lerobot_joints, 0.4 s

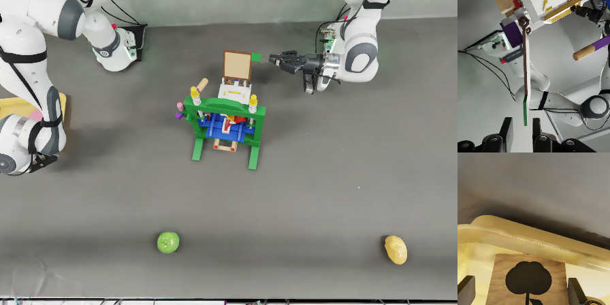R joints 27 43 -47 -118 0 119 -48, 392 -775 40, -59 -31 -75, 48 -88 -1, 84. L joints 9 0 -29 -169 -100 92 15, 188 167 221, -18 -98 -1, 89 -16 42, 20. Camera 827 39 1061, -32 -4 -95, 0 100 -4
{"right_j1.pos": 26.7, "right_j2.pos": 42.9, "right_j3.pos": -47.5, "right_j4.pos": -118.3, "right_j5.pos": 0.5, "right_j6.pos": 119.4, "right_j7.pos": -47.6, "right_grip.pos": 99, "left_j1.pos": 9.2, "left_j2.pos": 0.4, "left_j3.pos": -29.2, "left_j4.pos": -169.0, "left_j5.pos": -100.2, "left_j6.pos": 91.9, "left_j7.pos": 14.9, "left_grip.pos": 23}

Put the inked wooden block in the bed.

{"right_j1.pos": 26.6, "right_j2.pos": 43.8, "right_j3.pos": -47.4, "right_j4.pos": -118.1, "right_j5.pos": 0.3, "right_j6.pos": 120.3, "right_j7.pos": -47.6, "right_grip.pos": 100, "left_j1.pos": 9.2, "left_j2.pos": 0.4, "left_j3.pos": -29.2, "left_j4.pos": -169.0, "left_j5.pos": -100.2, "left_j6.pos": 91.9, "left_j7.pos": 14.9, "left_grip.pos": 24}
